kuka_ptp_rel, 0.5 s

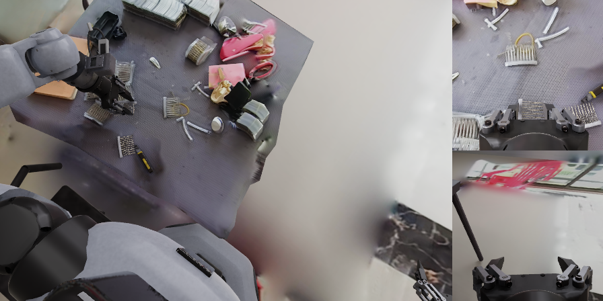R joints -97 44 68 105 34 -32 -46, 417 -448 100, 75 32 -58, 38 -93 -3, 90. L joints 151 -14 -99 -112 -30 35 49, 305 421 49, 18 -24 -96, -79 -61 1, 40. Camera 148 -28 970, 22 16 -96, 59 -80 0

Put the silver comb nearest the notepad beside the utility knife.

R: PTP_REL {A1 -5.26, A2 -2.46, A3 -3.50, A4 8.38, A5 1.76, A6 1.40, A7 2.23}
R: GRIP(83.8)
L: PTP_REL {A1 1.45, A2 5.56, A3 0.67, A4 -6.85, A5 5.20, A6 -2.55, A7 0.96}
L: GRIP(27.7)
